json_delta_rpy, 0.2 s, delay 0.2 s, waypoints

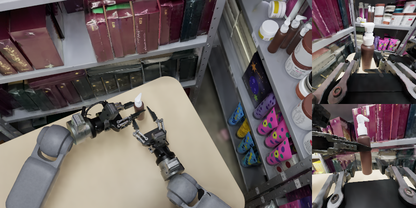R 519 -30 163, 94 34 1, 34 -94 0, 61. L 523 -33 202, 37 -89 -26, -92 -38 0, 33. Camera 109 -29 1181, 39 -5 -92, -14 -99 0

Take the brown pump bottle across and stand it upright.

{"right": {"position": {"x": -28.3, "y": -54.3, "z": 9.9}, "rotation": {"roll": -0.2, "pitch": -0.1, "yaw": -8.0}, "grip": 0.71}, "left": {"position": {"x": -10.2, "y": 44.3, "z": -3.0}, "rotation": {"roll": -0.4, "pitch": 0.1, "yaw": -0.2}, "grip": 0.00}}
